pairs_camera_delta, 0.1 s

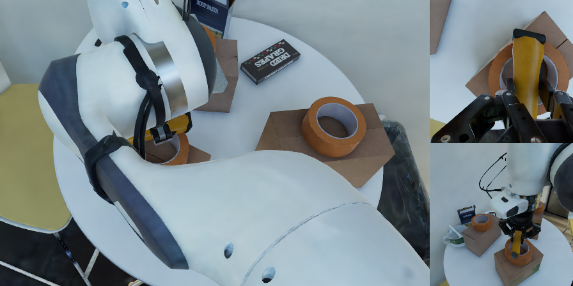R -99 -24 725, -1 44 90, 35 84 -41, 32. Camera 824, 12 -51 -85

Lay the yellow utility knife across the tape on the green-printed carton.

position x=-2 y=+21 z=+14 rotation rx=+0.9 ry=+0.1 rz=-0.2 grip=-32
